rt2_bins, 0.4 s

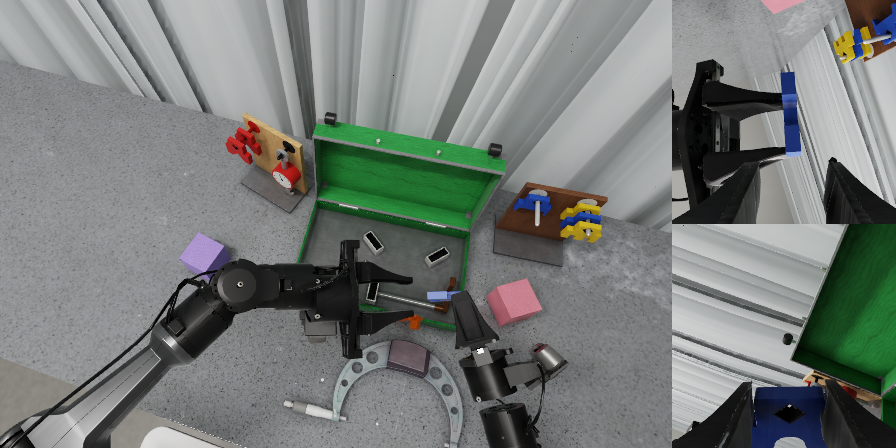R 372 -104 233, 84 53 15, 29 -20 -93, 36. L 344 -20 260, 38 -87 -31, 91 29 30, 37. Camera 156 12 807, 43 13 -89, 29 -96 0

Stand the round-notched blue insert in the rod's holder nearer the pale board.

0 128 128 128 128 128 128 205 128 128 128 129 129 129 163
